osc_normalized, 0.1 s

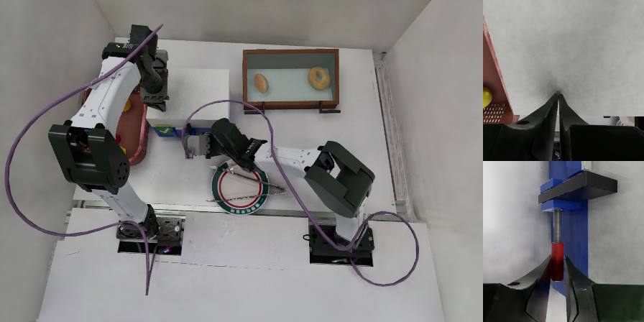R 306 135 69, 40 71 -58, 82 0 57, 14. L 373 283 157, 26 0 -97, 4 -100 1, 0. Camera -26 25 839, 31 0 -95, 5 -100 2

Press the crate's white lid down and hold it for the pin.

[0.000, 0.003, 0.002, 0.000, 0.000, 0.000, 1.00, 0.000, 0.000, 0.000, 0.000, 0.000, 0.000, 0.99]
